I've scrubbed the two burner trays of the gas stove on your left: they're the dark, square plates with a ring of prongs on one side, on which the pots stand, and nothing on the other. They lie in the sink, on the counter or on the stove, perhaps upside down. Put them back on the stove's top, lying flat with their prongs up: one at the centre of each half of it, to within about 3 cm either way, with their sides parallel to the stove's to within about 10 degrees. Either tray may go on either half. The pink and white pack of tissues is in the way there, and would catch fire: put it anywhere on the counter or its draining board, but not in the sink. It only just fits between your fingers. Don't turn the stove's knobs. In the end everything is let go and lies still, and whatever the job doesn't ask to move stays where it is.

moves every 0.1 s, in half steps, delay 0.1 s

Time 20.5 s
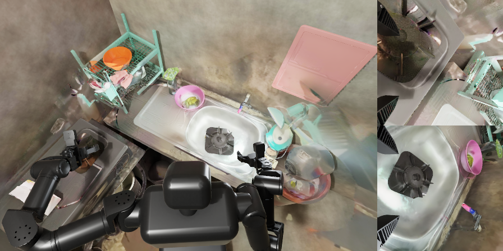C562 R574796370475560576595502530094e578780250 L357777367491579561599500515094e368701251

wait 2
L490492496501498503500e501500494
L464476482503490507500e506500478
L427454462504478512500e515502457
L399436440506468518500e521508440
L386424415507462519500e530518425
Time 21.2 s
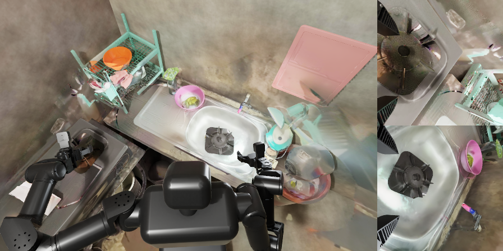C562 R574796370475560576595502530094e578780250 L347770361479577560597507525094e370702245

L382426387509456515500e539534414
L387438364510450511500e547554409
L404460347510448506500e554576413
L426486342511448502500e560594422
L452516346510452495500e563606436
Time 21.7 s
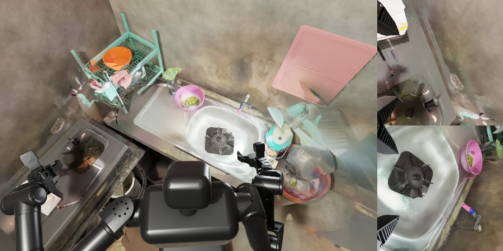C562 R574796370475560576595502530094e578780250 L319756327446569548575515564094e381714225

L479542362512458489500e563614455
L499558384511464486500e563614471
L516566413509470485500e557604488
L522564441508478486500e548588499
L523552467507486488500e536568506
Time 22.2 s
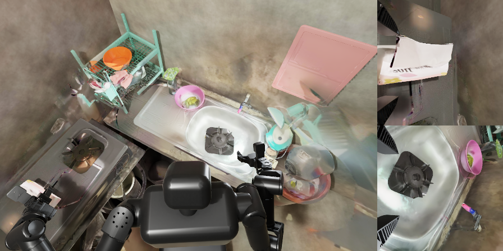C562 R574796370475560576595502530094e578780250 L315769295439572532550504586094e396739215

L515532483504492493500e522542506
L507512497e510518504
hold
hold
hold
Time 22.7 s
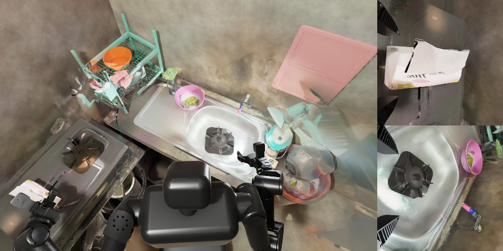C562 R574796370475560576595502530094e578780250 L318774292440574531546500589094e400748217

hold
L491514511
L481526523501500498500
L468542529
L459550524
L459556524
L472536518
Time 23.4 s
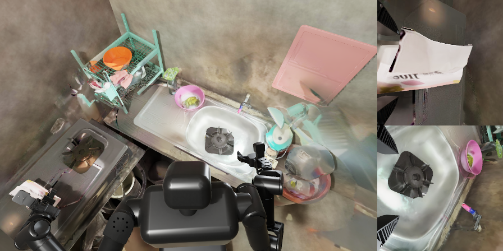C562 R574796370475560576595502530094e578780250 L311783297440574531546500589094e397751221

L490514508501498498460
L496502502500498500460
L497500501500500500460
L498500499501500498460
L500502500501500498460
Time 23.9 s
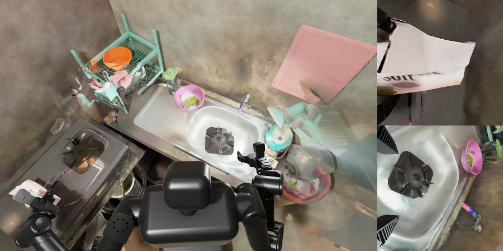C562 R574796370475560576595502530094e578780250 L308786298441574531546500589079e395752223

L500502500500500500460
L509460508
L520416517
L530396535
L544408546
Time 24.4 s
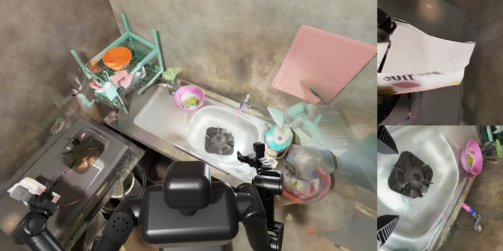C562 R574796370475560576595502530094e578780250 L312777301442575530545499589079e392748223

L555416555
L555416555
L556416554e470426495
L556416554e471416498
L533450530
